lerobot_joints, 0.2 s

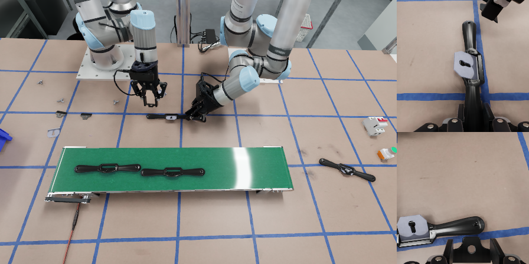R joints 118 -91 152 -174 -102 32, 299 -128 57, 42 -1 -91, -13 -99 -4, 43. L joints -95 -108 -145 -10 48 82, 330 26 19, -1 -67 -74, -100 1 0, 24. Camera 808 13 706, -50 7 -86, 3 100 6
{"right_j1.pos": 117.7, "right_j2.pos": -90.6, "right_j3.pos": 152.0, "right_j4.pos": -174.3, "right_j5.pos": -102.0, "right_j6.pos": 32.5, "right_grip.pos": 50, "left_j1.pos": -95.1, "left_j2.pos": -107.7, "left_j3.pos": -145.1, "left_j4.pos": -10.4, "left_j5.pos": 47.7, "left_j6.pos": 82.0, "left_grip.pos": 28}

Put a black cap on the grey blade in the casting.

{"right_j1.pos": 135.8, "right_j2.pos": -79.5, "right_j3.pos": 148.2, "right_j4.pos": -186.6, "right_j5.pos": -115.2, "right_j6.pos": 40.1, "right_grip.pos": 4, "left_j1.pos": -95.1, "left_j2.pos": -107.7, "left_j3.pos": -145.1, "left_j4.pos": -10.4, "left_j5.pos": 47.7, "left_j6.pos": 82.0, "left_grip.pos": 0}
